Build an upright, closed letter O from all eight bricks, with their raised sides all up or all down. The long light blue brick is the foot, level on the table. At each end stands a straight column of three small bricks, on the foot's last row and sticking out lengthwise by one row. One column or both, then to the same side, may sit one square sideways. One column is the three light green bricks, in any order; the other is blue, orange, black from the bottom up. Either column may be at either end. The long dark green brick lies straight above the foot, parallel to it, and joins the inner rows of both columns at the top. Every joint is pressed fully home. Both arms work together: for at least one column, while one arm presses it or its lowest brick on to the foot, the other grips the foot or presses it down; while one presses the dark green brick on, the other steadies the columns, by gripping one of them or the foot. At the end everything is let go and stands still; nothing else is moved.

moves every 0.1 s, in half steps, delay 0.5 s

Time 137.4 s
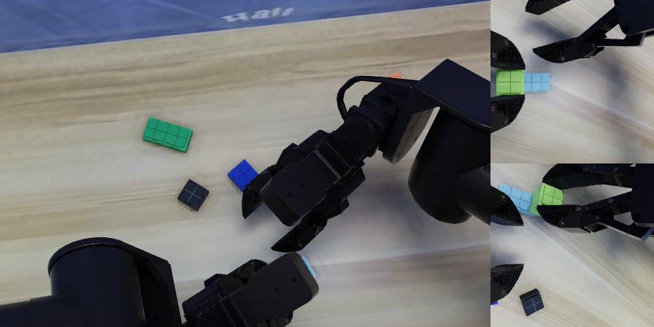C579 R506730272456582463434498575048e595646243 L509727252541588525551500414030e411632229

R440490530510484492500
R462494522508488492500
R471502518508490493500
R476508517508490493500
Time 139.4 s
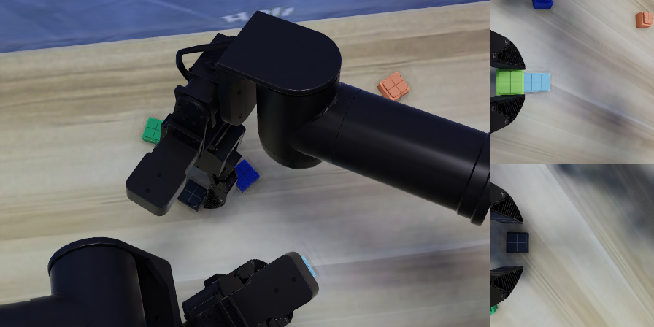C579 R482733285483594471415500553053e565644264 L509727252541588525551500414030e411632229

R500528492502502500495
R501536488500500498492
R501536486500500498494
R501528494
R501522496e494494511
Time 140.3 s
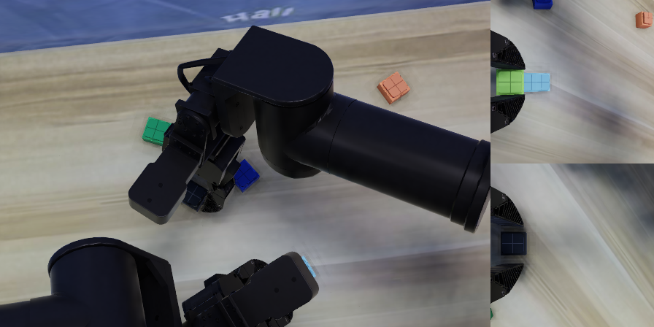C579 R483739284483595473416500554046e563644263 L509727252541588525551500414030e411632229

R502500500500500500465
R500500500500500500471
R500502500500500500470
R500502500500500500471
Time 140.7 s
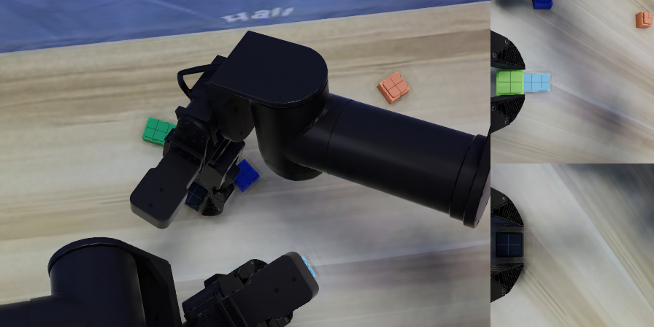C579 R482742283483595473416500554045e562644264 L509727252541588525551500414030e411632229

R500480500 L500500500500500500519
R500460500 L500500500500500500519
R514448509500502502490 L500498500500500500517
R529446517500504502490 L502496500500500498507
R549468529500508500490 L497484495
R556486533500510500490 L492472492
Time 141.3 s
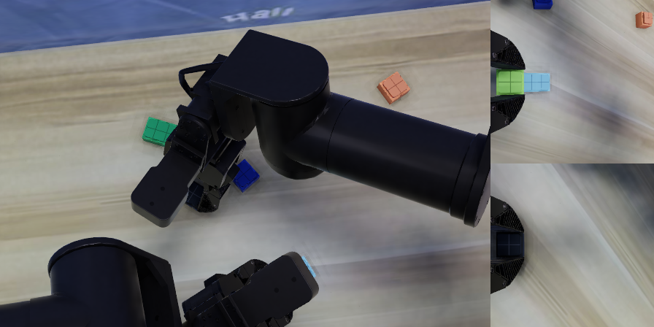C579 R483742283483595473416500554030e562643265 L509727252541588525551500414030e411632229

R564498534500512500490e554488508 L490470492
R562498534500512500490e552486507 L485472501500504500500
R566496537500510500490 L482474508500506500500
R563496538500510500490 L481476514500506500500
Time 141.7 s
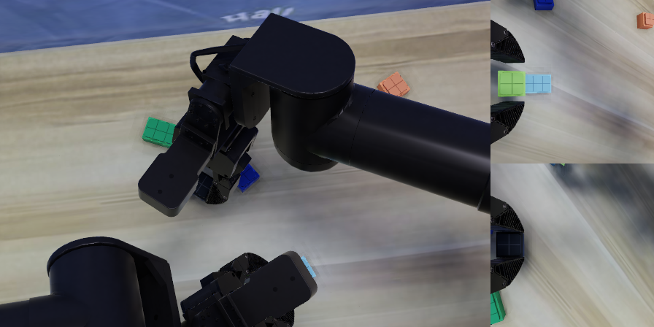C579 R486733285483595473416500555030e569643265 L509727253540588525551501414047e411632229

R540498525500506500490 L488484510
R538498523500506500490 L482496527502512502500
R549496527500510502490 L474504543499520504500
R569498540502512500490 L461508565501522506500
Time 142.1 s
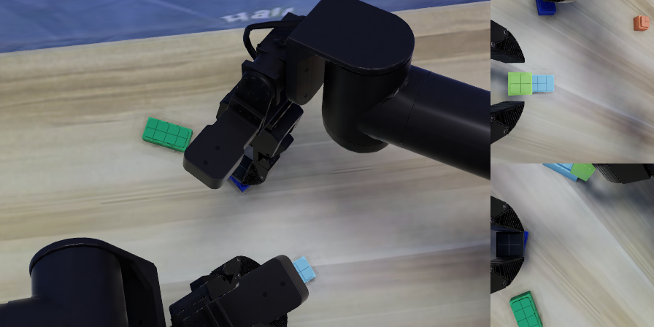C579 R499731292480595474421501561030e581641266 L506721252541588524550500413047e407629228

R540498523500506500490 L476504544501512504500
R538498521500506500490 L477504542503512505500e499484516
R551496528500508500490 L473506547499522504500e499480522
R569498540500512500490 L463508568501524506500
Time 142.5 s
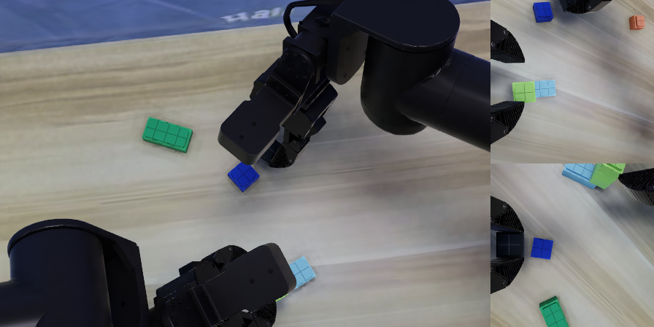C579 R509731298479594475425501566030e587639267 L502719255542588520543500410047e405625231

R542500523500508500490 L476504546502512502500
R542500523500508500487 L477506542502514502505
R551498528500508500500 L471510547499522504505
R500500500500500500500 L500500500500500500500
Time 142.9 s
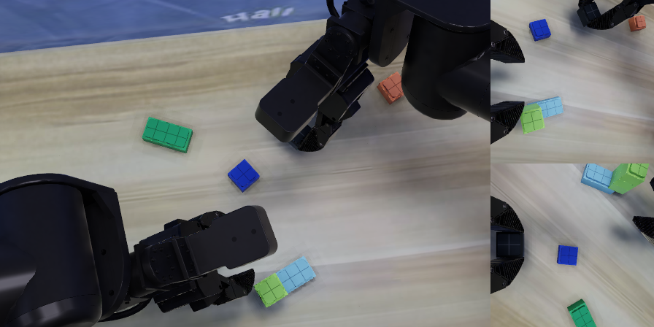C579 R517730302477594476428500569030e592637266 L498720263542589516534501406047e404620236

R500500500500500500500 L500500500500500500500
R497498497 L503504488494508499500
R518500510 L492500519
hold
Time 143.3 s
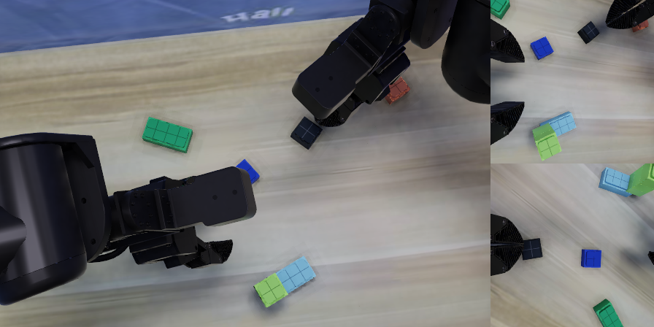C579 R527730308476594477432500573000e597634266 L492722272541591509521501402048e404616240

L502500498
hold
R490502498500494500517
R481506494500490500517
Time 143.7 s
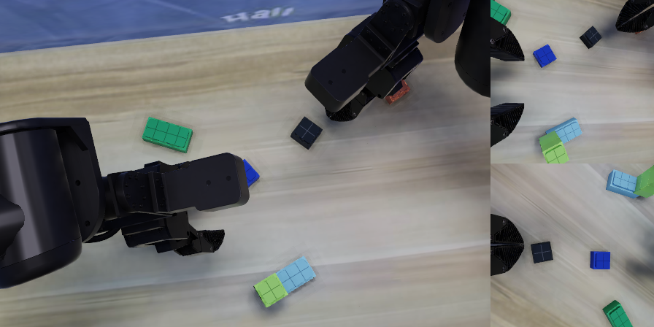C579 R531730309476594478433501574000e599633266 L490722276541591508517501401052e405614242

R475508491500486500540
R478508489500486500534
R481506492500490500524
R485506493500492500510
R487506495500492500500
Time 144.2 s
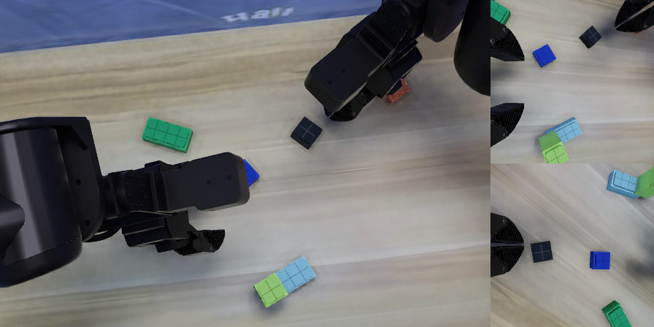C579 R530730309476594477432501573006e598633267 L490722276541591508516501401052e405614242

R493504496
R493502496500494498512
R491504496500492498512
R487504495500492500509
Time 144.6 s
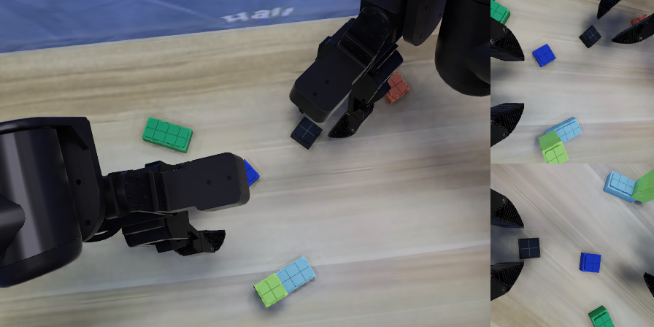C579 R525732307478594475426500567043e594634268 L490722276541591508516501401052e405614242

R495504497
hold
hold
hold
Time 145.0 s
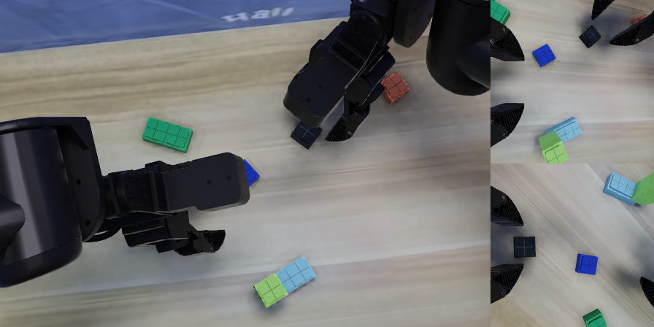C579 R524732307479594475423500564050e592635269 L490722276541591508516501401052e405614242

hold
hold
R497514497502500500492
R493528492502500500492
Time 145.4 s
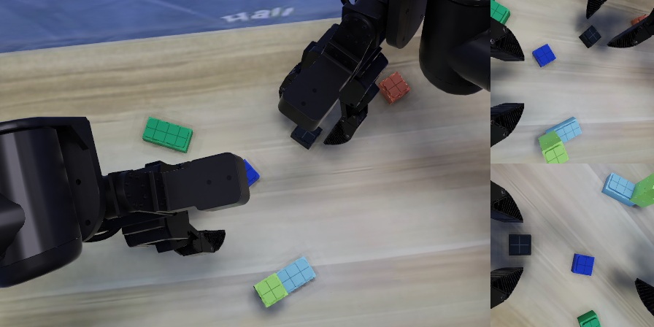C579 R523733306480594474421501562056e591635270 L490722276541591508516501401052e405614242

R494534489500500500490
R498536489498500500494
R501530494
R500522498
R500512502
R500506502
R500502502500500500460
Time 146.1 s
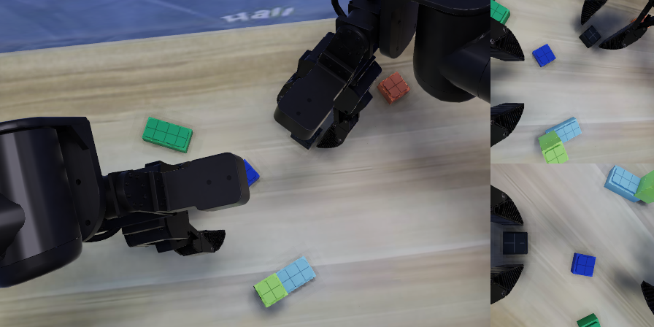C579 R521737306480595475421499562049e589636269 L490722276541591508516501401052e405614242

R500500500500500500460
R500500500500500500465
R500500500500500500470
R500500500500500500470
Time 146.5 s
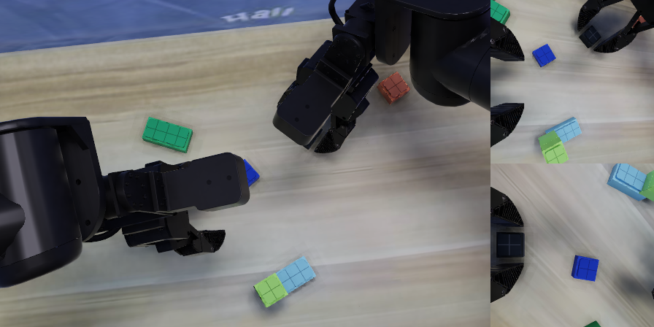C579 R521742305480595474421500562046e586637270 L490722276541591508516501401052e405614242

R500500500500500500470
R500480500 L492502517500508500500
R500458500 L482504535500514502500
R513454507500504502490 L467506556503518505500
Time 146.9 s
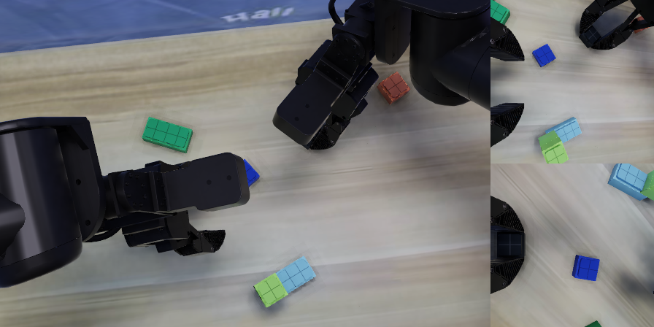C579 R521742305480595474421500562030e585637270 L490722276541591508516501401052e405614242

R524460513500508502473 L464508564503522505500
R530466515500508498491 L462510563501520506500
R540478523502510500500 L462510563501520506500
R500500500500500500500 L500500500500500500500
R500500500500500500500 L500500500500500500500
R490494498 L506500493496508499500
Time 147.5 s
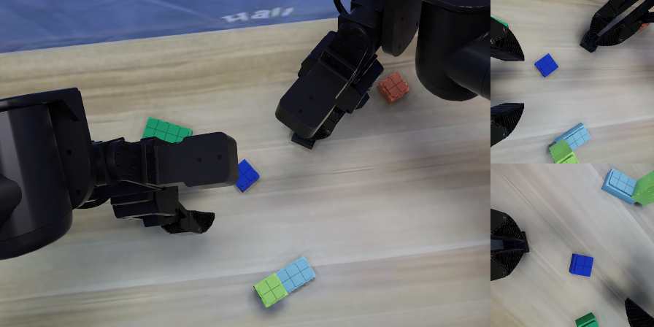C579 R523735306479594474422500563004e590635269 L487723283541591503504501400052e406611246

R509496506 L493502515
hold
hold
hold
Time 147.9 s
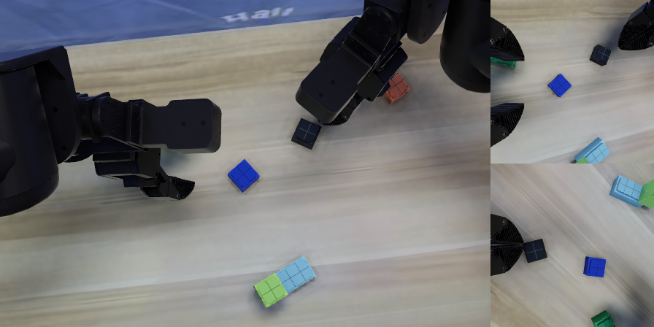C579 R526732308479595476424500565000e595634269 L483724290539592500496501400052e409609250

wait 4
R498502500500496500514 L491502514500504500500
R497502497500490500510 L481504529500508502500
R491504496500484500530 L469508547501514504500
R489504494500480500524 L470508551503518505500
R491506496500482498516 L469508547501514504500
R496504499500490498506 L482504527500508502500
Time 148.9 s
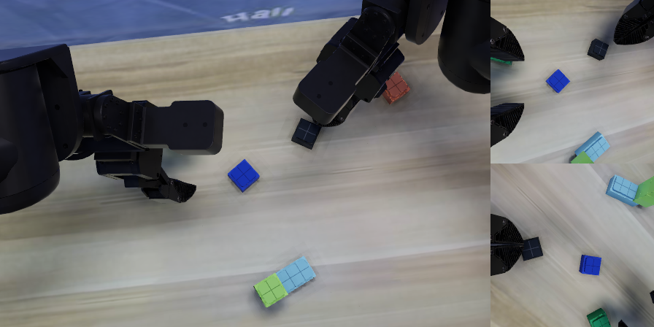C579 R526731308478595476424499565000e595634269 L482724291539592499494501400052e409609250

R495502497500490500520 L487508522502506502500
R495502497500488500520 L490514518502510502500
R493504496500488498515 L490516518500510502500
R494504499500490498506 L489514514500506502500
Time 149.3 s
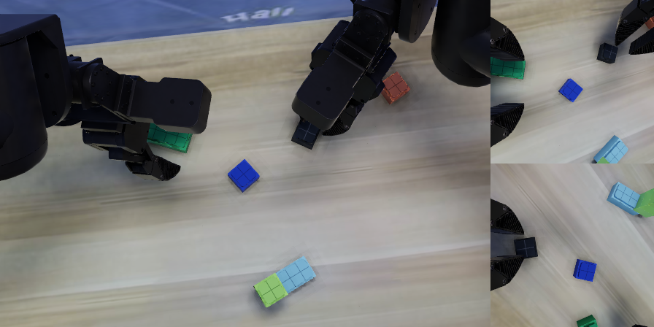C579 R525732307481594473418499557027e592634271 L477726298536593494483501402052e413609253

R497502497498492500500 L491510512500504502500
R498502500498494500507 L495512505500506502500
R498502500500494498507 L500514502
R497500497500494498506 L500516498500504502500
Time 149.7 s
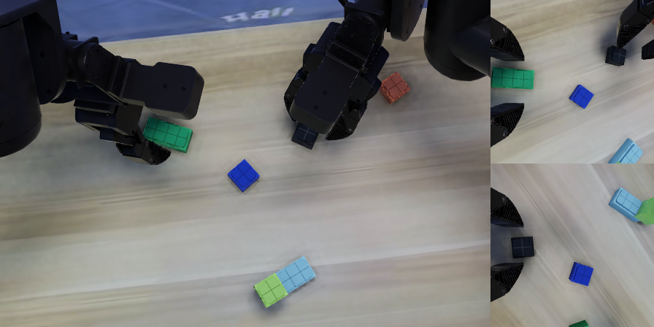C579 R524732306483595472414499551046e589633272 L475728303534594493476501403052e416610256

R497500497500494500500 L500514500
L500506500
hold
hold
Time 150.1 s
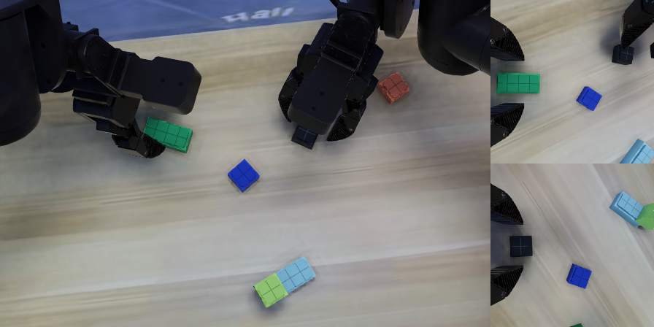C579 R523733306484594471412500547051e587633274 L473730305533594492473501404052e419612257

hold
hold
hold
hold
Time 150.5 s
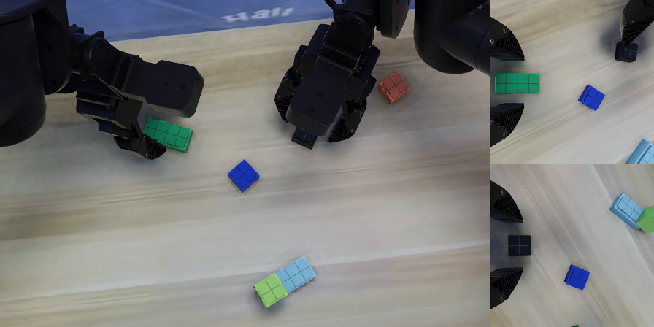C579 R523733306485594471411500545056e586633274 L473732305532594491471500404052e421613257

R499514496500498500492 L502514498
R497526493500498500492 L503526497
R498520491498500498494 L505522495
R499516496500500498494 L505518497500502500492
R498518498500500500495 L504518501500502500492
R501518496 L504518499500500500494
R500516498 L502516498
R500514500 L502514498
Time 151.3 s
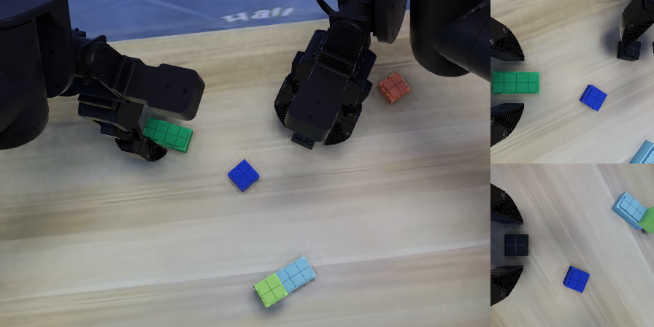C579 R522736305486595471410500543051e584634274 L474735305532594491471500404052e423615257

R500514500 L502516498
R500512500 L502514498
R500508500 L502508498
L502504500
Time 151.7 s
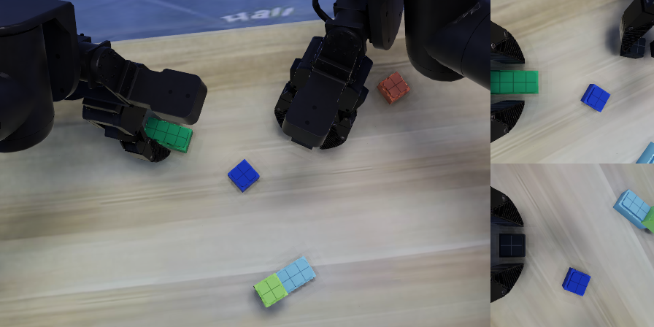C579 R522739304486595470410500543046e582635274 L474738305531594490471500404045e426618257

R500502500500500500460 L502502500500500498460e500510492
R500500500500500500460 L502502500500500498460e500510492
R500500500500500500465 L502500500500500498465
R500500500500500500471 L502500500500500500470
